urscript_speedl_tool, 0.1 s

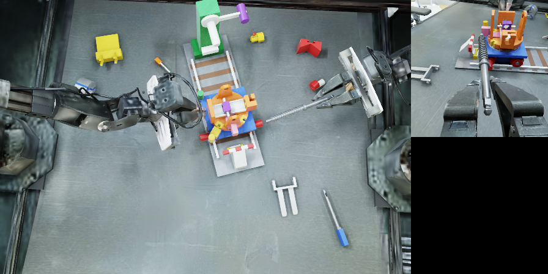R 252 832 290, -90 27 -35, -36 -1 93, 10. L -6 831 266, 86 46 20, -23 2 97, 0. Camera 948, 1 97 25, 100 -1 0

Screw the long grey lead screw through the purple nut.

speedl(in_tool([-0.029, 0.045, -0.018, -0.12, 0.01, 0.03]), a=5) # right
rq_move(255) # right
speedl(in_tool([0.001, 0.004, 0.002, 0.00, 0.00, 0.00]), a=5) # left
rq_move(255) # left
